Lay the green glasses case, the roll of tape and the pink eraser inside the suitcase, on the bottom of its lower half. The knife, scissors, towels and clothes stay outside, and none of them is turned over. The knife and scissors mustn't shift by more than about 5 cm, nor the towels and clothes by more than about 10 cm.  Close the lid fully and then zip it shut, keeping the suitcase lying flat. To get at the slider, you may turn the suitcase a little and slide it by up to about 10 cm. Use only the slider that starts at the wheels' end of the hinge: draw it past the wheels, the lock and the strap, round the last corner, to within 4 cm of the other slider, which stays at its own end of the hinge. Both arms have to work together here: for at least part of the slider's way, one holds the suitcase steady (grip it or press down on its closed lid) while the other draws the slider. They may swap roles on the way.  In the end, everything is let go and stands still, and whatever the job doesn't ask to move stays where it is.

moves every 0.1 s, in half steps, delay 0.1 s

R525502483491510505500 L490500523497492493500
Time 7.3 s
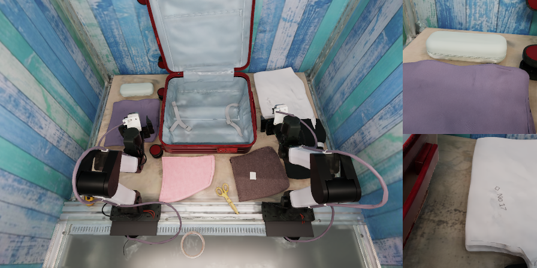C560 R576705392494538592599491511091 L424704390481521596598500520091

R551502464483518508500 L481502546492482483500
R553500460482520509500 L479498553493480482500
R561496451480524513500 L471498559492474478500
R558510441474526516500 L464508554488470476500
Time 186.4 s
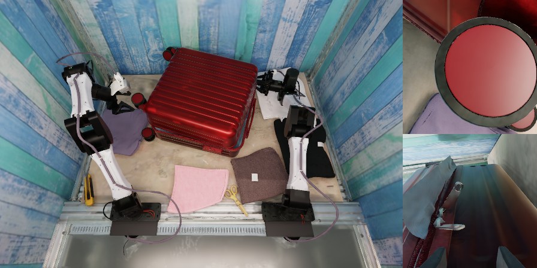C560 R561711449405504532499599487033 L423685397568571520532496405089

R592430487529528485500 L492430491514472492500
R586448492524528486509 L488444507519476495500
R582464493517528486509 L485454517522480498500
R582468490516528487505 L482456519526480500500
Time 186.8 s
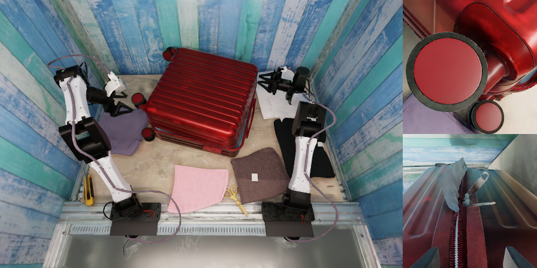C560 R568705445408505538504600496042 L424679390569569524544487411089

R585458494516528487500 L479450525531482503500
R580452494518526488500 L477448532536484507500
R576450495517524489500 L476450540540486509500
R570454495517524489500 L475456543540486509500
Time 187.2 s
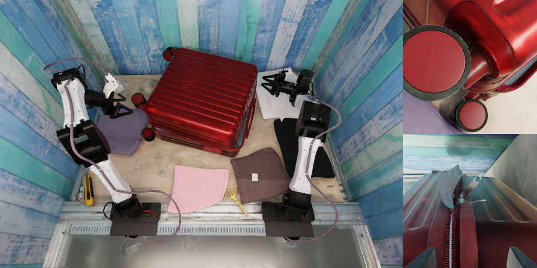C560 R573705444410507544506600497044 L424677387569568525550481415089

R569456493514524489500 L472456545542488510500
R570456495517524489500 L471454547544488510500
R567452497517522489500 L472454548546490512500
R563454498517518489500 L475458548544492513500
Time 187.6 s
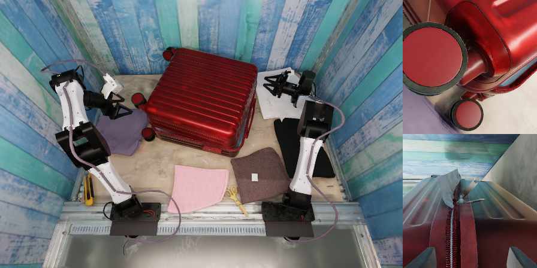C560 R575705443412508547508600497044 L423676385568568528554480418089

R558454499515516490500 L476458553544494513500
R556456499514516492500 L476462553544496513500
R556456499512516493500 L476462553544498513500
R556456499512516493500 L476462550544498513500
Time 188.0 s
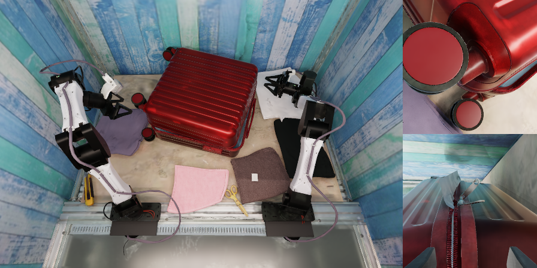C560 R576705443413508548509600499044 L423675385568568530555480419089

R548458500512514493500 L478464549541498513500
R528470500509508495500 L478472546536498512500
R507490499 L481484543529500510500
R493508498 L480494539523500510500
